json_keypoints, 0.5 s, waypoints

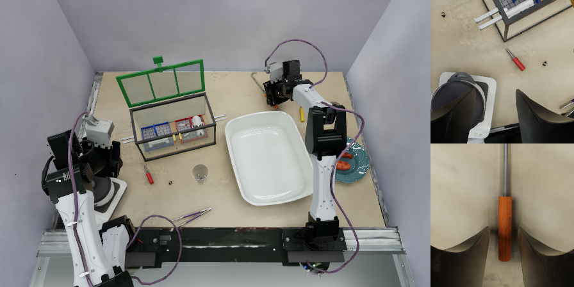R 572 -225 23, 56 29 -77, 46 -89 0, 36. L 198 327 220, 70 -14 -70, -20 -98 0, 50. Camera -150 22 976, 47 0 -88, -1 -100 0
{"right": {"points": [504.7, -260.2, 115.5, 559.6, -200.3, 22.9, 585.2, -250.1, 22.8]}, "left": {"points": [114.3, 343.2, 305.0, 190.9, 292.3, 220.3, 204.8, 360.9, 220.6]}}

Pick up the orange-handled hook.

{"right": {"points": [503.6, -261.0, 121.3, 567.6, -217.2, 29.2, 576.7, -235.1, 29.2]}, "left": {"points": [114.4, 343.2, 305.0, 191.0, 292.0, 220.5, 205.1, 360.7, 220.8]}}
